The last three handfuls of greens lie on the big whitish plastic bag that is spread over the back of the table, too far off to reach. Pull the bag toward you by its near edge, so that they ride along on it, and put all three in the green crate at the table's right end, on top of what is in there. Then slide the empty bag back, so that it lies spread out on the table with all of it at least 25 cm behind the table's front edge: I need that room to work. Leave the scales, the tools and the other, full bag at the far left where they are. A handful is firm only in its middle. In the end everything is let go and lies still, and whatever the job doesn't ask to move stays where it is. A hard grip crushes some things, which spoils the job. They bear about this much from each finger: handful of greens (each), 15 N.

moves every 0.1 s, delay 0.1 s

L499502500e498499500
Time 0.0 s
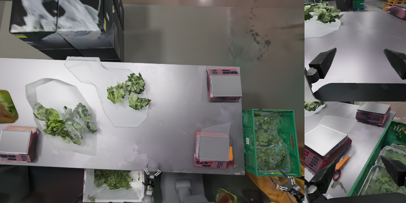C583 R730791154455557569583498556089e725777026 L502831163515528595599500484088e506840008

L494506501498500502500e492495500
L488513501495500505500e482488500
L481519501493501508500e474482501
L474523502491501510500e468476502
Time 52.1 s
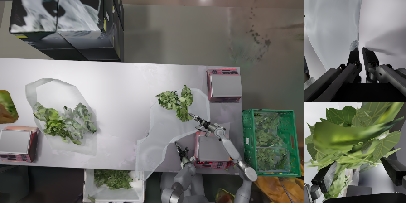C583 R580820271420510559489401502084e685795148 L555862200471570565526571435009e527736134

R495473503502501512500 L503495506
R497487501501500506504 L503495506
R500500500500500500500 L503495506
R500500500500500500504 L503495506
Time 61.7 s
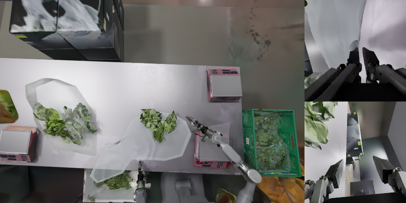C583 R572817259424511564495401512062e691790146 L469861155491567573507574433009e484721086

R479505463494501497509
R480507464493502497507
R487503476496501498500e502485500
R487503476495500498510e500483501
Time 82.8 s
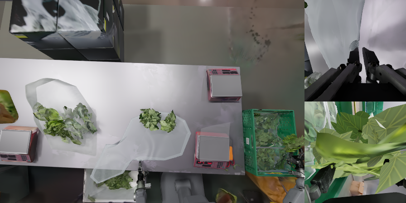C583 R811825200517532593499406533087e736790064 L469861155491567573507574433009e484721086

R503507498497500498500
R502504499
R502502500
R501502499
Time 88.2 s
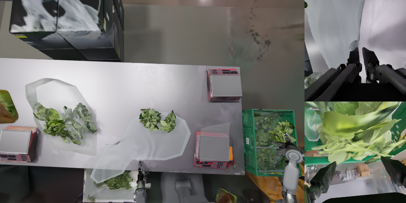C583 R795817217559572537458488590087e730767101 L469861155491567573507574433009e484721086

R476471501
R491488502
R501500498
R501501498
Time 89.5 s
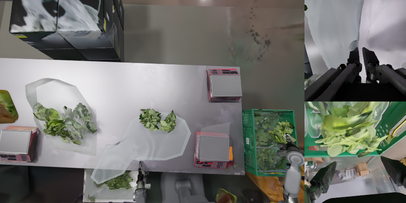C583 R788810217558572538457487590087e730766100 L470861153496568573504573432009e484721086

L492500479499513500491
L490500476499515501491
L489500476499515501491
L487501473499511501491
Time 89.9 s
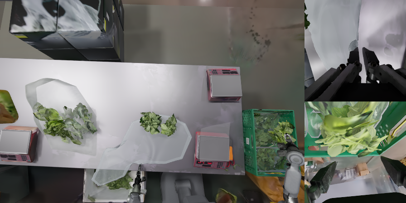C583 R788810217558572538457487590087e730766100 L469861145512568572489573433009e482722085

L487501470500507501491
L487501466499504501491
L487501464499503501491
L486501464499503501491
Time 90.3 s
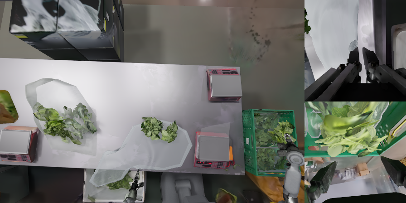C583 R788810217558572538457487590087e730766100 L466861132518568571483573434009e480724083

L485501464500503501491
L483500465500503501491
L483501466499502501491
L488500479
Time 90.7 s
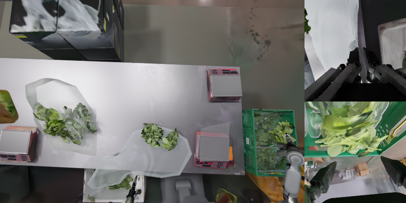C583 R788810217558572538457487590087e730766100 L461861119521569570480573434009e477726080

L490500482500501501491
L491499483501503500491
L489501480
L490500486
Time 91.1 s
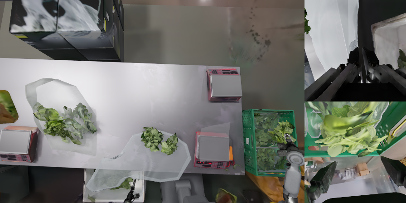C583 R788810217558572538457487590087e730766100 L458861112523568569479573435009e475728078

L492500489500501501491
L494499491e497499486
L494499491e498498485
L494499493500501500491
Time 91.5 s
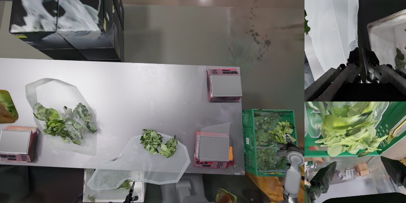C583 R788810217558572538457487590087e730766100 L457861108523568569478573435009e474729076

L494499493
L495499493
L495500493e499499488
L497500496e499498489
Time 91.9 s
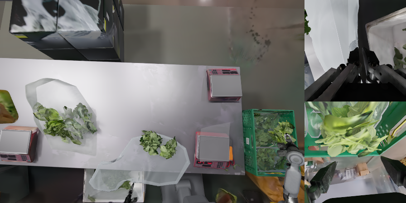C583 R788810217558572538457487590087e730766100 L455861105524569568477573435009e473729073

L497499499
hold
hold
hold
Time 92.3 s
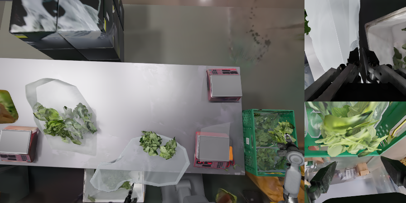C583 R788810217558572538457487590087e730766100 L455861105524569569477573435009e473729071

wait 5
R494498505e499498503
R477495518503497502500e497495507
R450490538506492505500e494492511
R423484554509488508500e491488517
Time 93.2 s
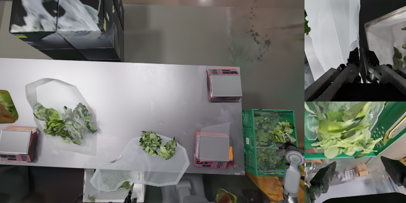C583 R780809223554573542455483587087e729764103 L455861105524569569477573435009e473729071

R396478565511485510500e487484522
R371473566512482512500e484480525
R349471561512480514500e480477527
R404481535507487508500e487485517
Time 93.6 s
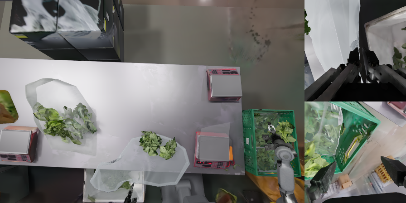C583 R731801248528572564443459571087e724758110 L455861105524569569477573435009e473729071

R395483526506487508500e484484518
R357481522506485515500e478479523
R382483516504485509500e481482519
R380486504503486510500e479481518
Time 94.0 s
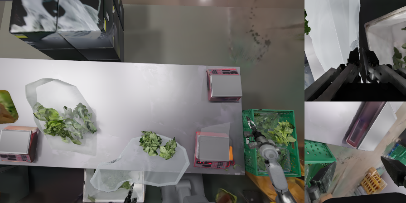C583 R685794256505570572437447556087e716751118 L455861105524569569477573435009e473729071

R353490490502486516500e473477520
R382492489501486509500e477481517
R389498476499487508500e475481516
R370503461496489513500e468477518
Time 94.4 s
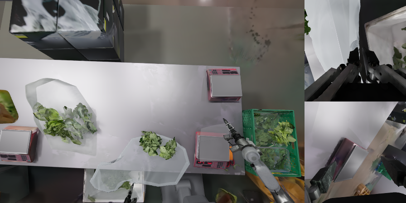C583 R641792252482568571442434548087e707743125 L455861105524569569477573435009e473729071

R395503465497488507500e473481515
R408510457495490505500e472482512
R399517443492493508500e466479513
R380529418489489506500e455474516
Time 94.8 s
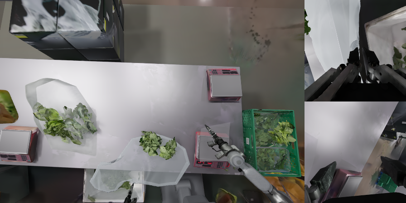C583 R595796232464570561445431546087e695736130 L455861105524569569477573435009e473729071

R403536415489491503500e456477512
R428539420489494500500e459479508
R446542423489496497500e461482506
R463539433491498496500e464484504
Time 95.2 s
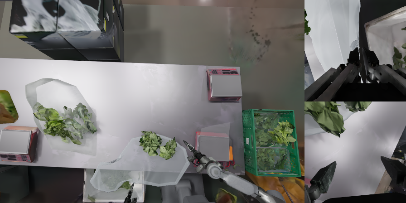C583 R564812200458578546443438554087e679728134 L455861105524569569477573435009e473729071

R475535441493498496500e469487502
R485530453494499495500e475490501
R492523466496500496500e481493501
R495513480498500498500e488496500
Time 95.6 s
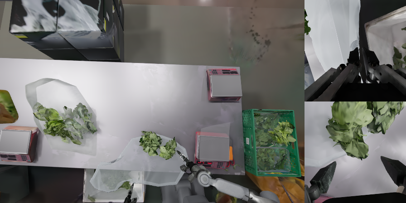C583 R558824180462584538439446559087e670724134 L455861105524569569477573435009e473729071

R499505492e495498500
hold
hold
hold
